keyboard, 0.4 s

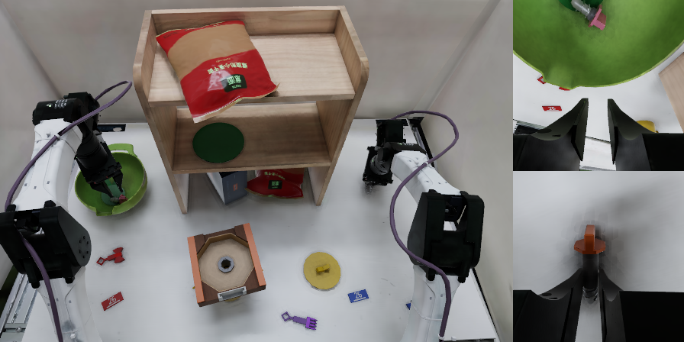R 361 813 528, 15 88 46, 96 -1 -29, 15. L -346 694 416, -4 100 6, 83 0 56, 20. Camera 831, 1 83 56, 100 -2 0

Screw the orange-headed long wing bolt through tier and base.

R> r24 x15 L> d2 r15 s25 i6 e11 l4 z10
